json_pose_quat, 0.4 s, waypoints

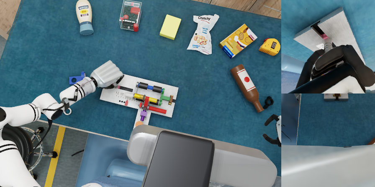R 335 -420 191, 4 57 -82, 100 -6 1, 28, tips -31 80 135, -35 122 134, -30 80 72, -46 83 67, -64 89 60. L 418 156 51, -28 -42 -86, 82 -57 1, 15, tips 33 85 131, 38 116 130, 32 81 71, 49 85 65, 65 90 57. Camera 194 1 1125, 19 4 -98, 20 -98 0
{"right": {"position": [0.335, -0.420, 0.191], "rotation": [0.204, -0.694, -0.654, -0.223], "gripper": 0.028, "thumb": [-0.031, 0.080, 0.135], "index": [-0.035, 0.122, 0.134], "middle": [-0.030, 0.080, 0.072], "ring": [-0.046, 0.083, 0.067], "little": [-0.064, 0.089, 0.060]}, "left": {"position": [0.418, 0.156, 0.051], "rotation": [0.126, 0.854, 0.449, -0.230], "gripper": 0.015, "thumb": [0.033, 0.085, 0.131], "index": [0.038, 0.116, 0.130], "middle": [0.032, 0.081, 0.071], "ring": [0.049, 0.085, 0.065], "little": [0.065, 0.090, 0.057]}}

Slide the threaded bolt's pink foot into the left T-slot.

{"right": {"position": [0.335, -0.421, 0.191], "gripper": 0.030, "thumb": [-0.031, 0.081, 0.134]}, "left": {"position": [0.416, 0.156, 0.052], "rotation": [0.126, 0.854, 0.453, -0.224], "gripper": 0.000, "index": [0.038, 0.115, 0.130]}}
